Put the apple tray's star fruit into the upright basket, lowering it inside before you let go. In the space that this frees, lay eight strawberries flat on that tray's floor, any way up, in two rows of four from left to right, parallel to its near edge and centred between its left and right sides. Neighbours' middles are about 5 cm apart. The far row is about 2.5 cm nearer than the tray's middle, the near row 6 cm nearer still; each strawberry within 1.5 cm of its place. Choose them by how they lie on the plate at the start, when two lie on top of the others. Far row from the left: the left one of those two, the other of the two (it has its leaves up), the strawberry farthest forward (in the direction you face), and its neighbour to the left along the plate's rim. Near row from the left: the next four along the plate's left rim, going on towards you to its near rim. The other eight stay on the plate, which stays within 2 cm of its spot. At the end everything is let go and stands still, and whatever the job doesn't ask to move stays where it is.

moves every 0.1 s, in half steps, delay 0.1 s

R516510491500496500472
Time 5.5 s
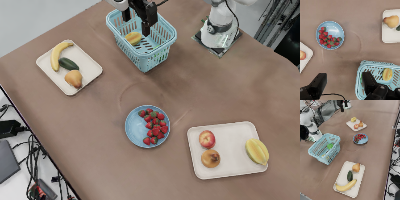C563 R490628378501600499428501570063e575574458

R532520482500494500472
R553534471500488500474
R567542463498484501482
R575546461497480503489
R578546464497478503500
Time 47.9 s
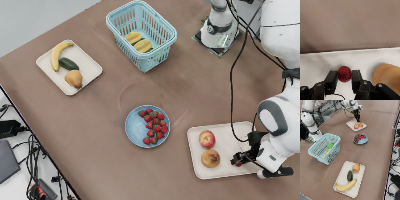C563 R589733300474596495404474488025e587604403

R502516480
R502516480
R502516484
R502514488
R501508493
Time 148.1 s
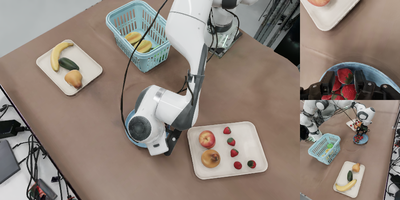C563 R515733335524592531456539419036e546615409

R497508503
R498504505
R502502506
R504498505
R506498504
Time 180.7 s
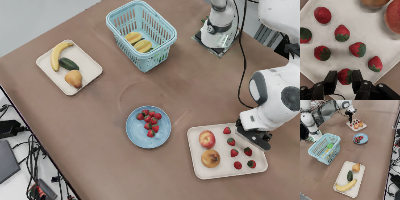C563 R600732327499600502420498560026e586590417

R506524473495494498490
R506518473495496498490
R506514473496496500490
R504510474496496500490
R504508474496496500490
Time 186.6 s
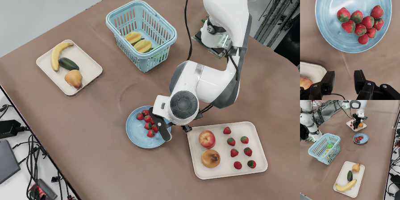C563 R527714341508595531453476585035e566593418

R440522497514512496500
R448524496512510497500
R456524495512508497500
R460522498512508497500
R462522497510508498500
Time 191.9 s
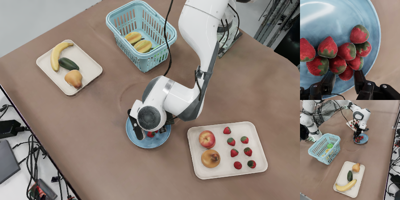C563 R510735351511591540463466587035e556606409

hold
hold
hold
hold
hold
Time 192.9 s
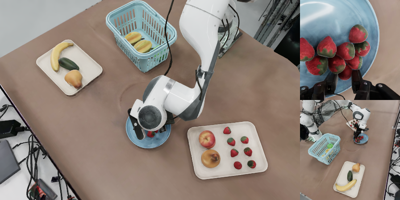C563 R510734351510591540464466587023e556605410

R501502497499500498479
R501502497499500498479
R501502497499500498479
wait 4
R500494496
R499488494
R498474490
R497462488
R497448488
R499440492
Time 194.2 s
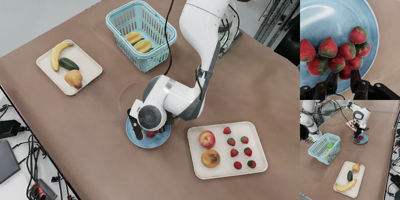C563 R509733350509592539464467587021e556605410

R501450497
R503464501
R504478505
R504486505
R504488505
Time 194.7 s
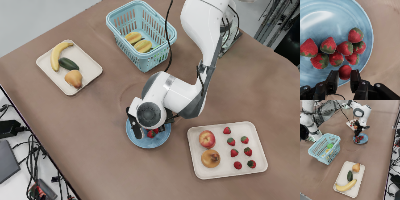C563 R509727349509592538464467587021e557603411

R503490503
R502492499
R502496499
hold
hold
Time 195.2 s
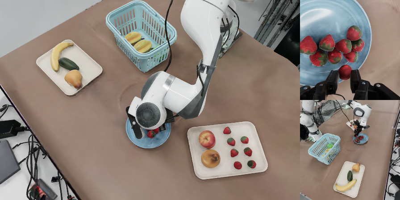C563 R509726349511591540463467587021e557603411

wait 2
R519490498497494499490
R539478494493488499490
R566472491488480497490
R588470493483474496490
R602476493481468497490
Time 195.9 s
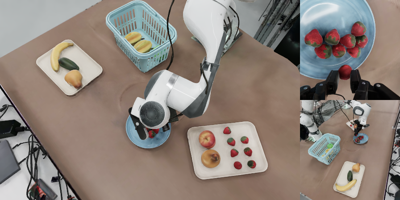C563 R514723347511592538458470585021e559601413

R606484498480466498490
R607490500480466498490
R604494503480466500490
R600494505478464501490
R599494503478464501490
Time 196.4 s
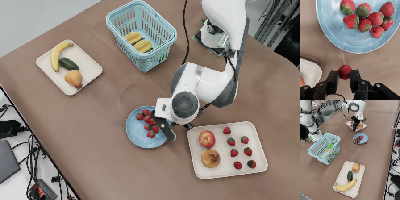C563 R533720344507595530440481577021e566592419

R597490504479464502490
R597488502479464502490
R594488501480462504490
R594492501480462504490
R591498500481462506490
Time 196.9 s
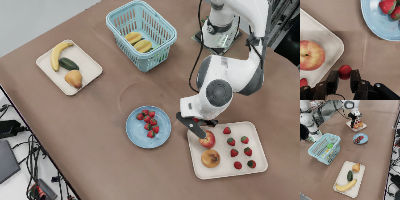C563 R552718342504598520424490564021e573585426

R591504500481462506490
R589510499480462509490
R588514497480462509490
R586516498481460511490
R588516497482460510490
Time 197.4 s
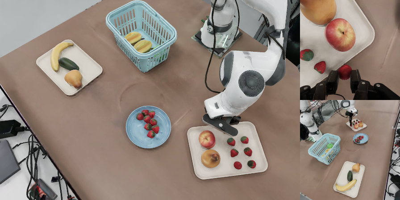C563 R570720340500599510411495546021e579582430

R587516495482460510490
R586518493482462510490
R586522493481462511490
R584524492482462510490
R561518496486472508490
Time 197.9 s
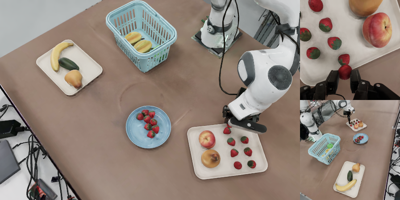C563 R589724338494600500403494522020e583582430

R552522495488478507490
R544526492488482507490
R544530490488484507490
R544532492489486505490
R534526492493492503490
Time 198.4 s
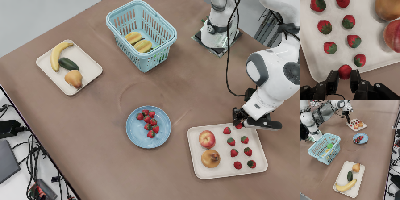C563 R596727338491599495401491510020e585582430

R523526492492496501490
R514526492494498501490
R510528493494500501490
R510530493494500502490
R508530494494500502490
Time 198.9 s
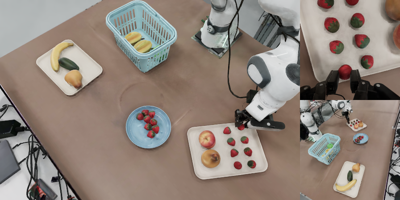C563 R599730338490599494401491507020e586583427

R509530492494500502490
R509524492494500501490
R511518489494500501490
R509512490494500501490
R509508490494500501490
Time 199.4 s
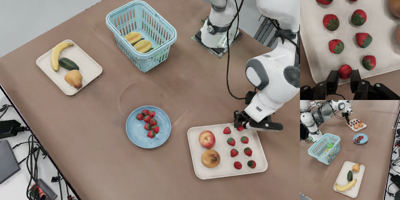C563 R599733338490599494401491507020e586584425

R509508490494500501490
R509508490494500502490
R508508492
R506506498
R503504497
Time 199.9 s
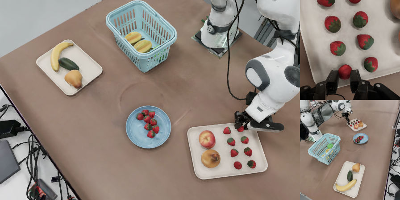C563 R600734337490599492401490507020e586585424

hold
hold
hold
hold
hold
R500498500500500500520
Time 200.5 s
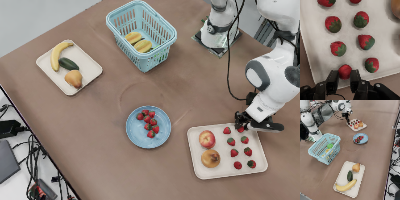C563 R600734337489599491401490507020e587585424

R500498500500500500520
R500498500500500500520
R500500500500500500514
R501500502500500500507
hold
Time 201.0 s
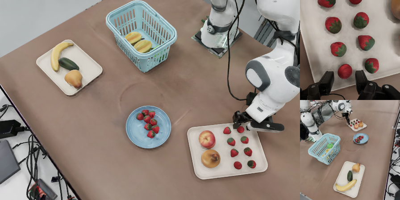C563 R600734337489599491401490507040e587585424

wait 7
R502484504
R504468505
R505444507
R507422510
R504408514505500496500
R500402515509498492500
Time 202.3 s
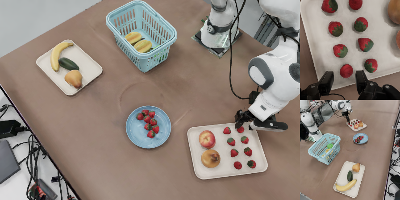C563 R601729336489599490401490508040e587583427

R494402516512496488523
R489406511512496488523
R491416508511496489521
R495426509509496492514
R500450511508496492507
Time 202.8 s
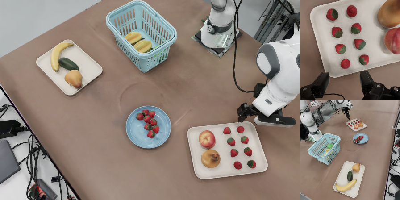C563 R600713336493600494401494508059e587579437

R505470511507496495500
R506484513507496495500
R506492513507496495500
R505492511506496493500
R504490509504496494500
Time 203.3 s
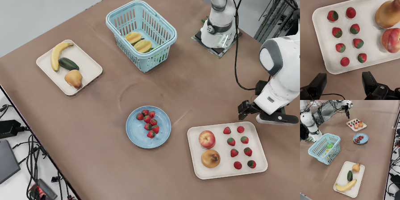C563 R600709336494600495400495508063e587578439

R502490506503496497500
R502492504
R502494504
hold
hold
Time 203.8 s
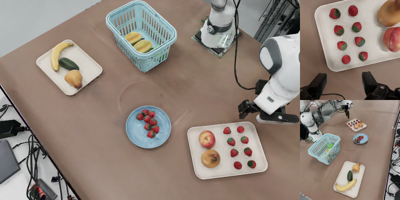C563 R600708337496600497400496506063e587577440

hold
hold
hold
hold
hold
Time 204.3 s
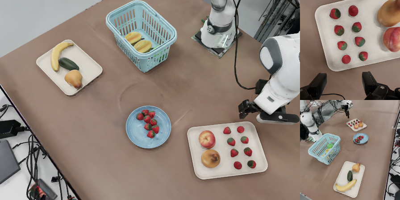C563 R600708337496600497400496506063e587577440

hold
hold
hold
hold
hold
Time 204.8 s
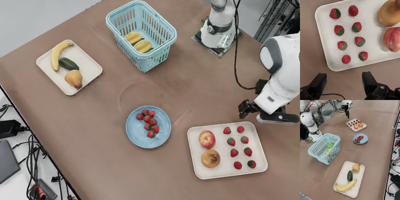C563 R600708337496600497400496506063e587577440

hold
hold
hold
hold
hold
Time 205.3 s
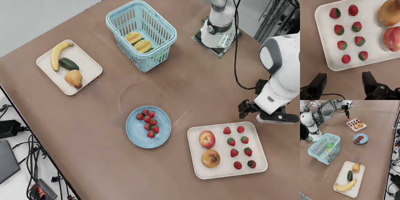C563 R600708337496600497400496506063e587577440

done
